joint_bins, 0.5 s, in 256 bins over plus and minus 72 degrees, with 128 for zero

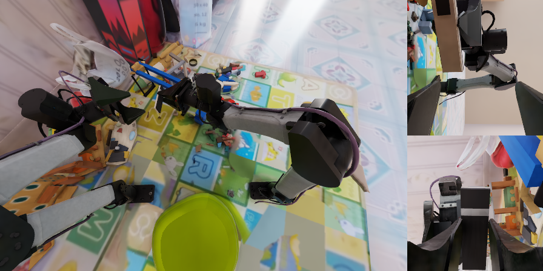R joints 44 114 70 36 -16 89, 358 145 209, 50 86 -13, -8 -10 -99, 30. L joints 18 78 32 47 78 -91, 294 224 249, 50 -86 0, 1 0 100, 86. Camera 62 7 571, 34 -3 -94, -2 -100 2

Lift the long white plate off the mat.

128 128 128 129 128 128 0 128 128 128 128 128 128 254
